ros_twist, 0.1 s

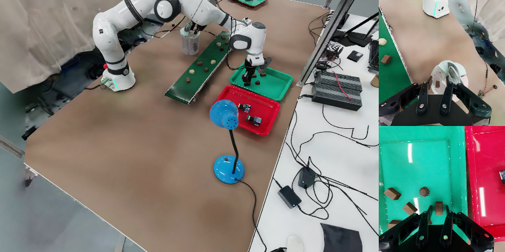R 694 -164 18, 7 -1 -100, -13 -99 1, 42. L 238 -28 171, -38 -27 -89, -84 50 21, 43. Camera 851 -1154 861, -30 50 -81, 87 49 -2

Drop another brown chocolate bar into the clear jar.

right_twist: {linear: {x: 0.000, y: 0.000, z: 0.000}, angular: {x: 0.00, y: 0.00, z: 0.00}}
right_gripper: {position: 0.038}
left_twist: {linear: {x: 0.000, y: 0.000, z: 0.000}, angular: {x: 0.00, y: 0.00, z: 0.00}}
left_gripper: {position: 0.042}
